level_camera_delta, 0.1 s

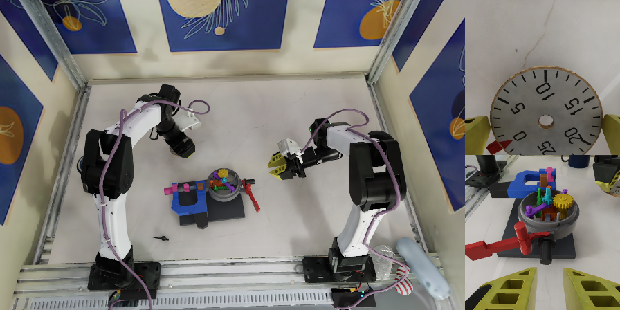R 109 853 453, -92 36 -15, -16 1 99, 18. L -187 920 586, 18 98 11, 65 -3 -76, 83. Camera 977, -1 86 51, 100 1 0

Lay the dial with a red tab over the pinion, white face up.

R500500500500500500499 L511463477501487503460
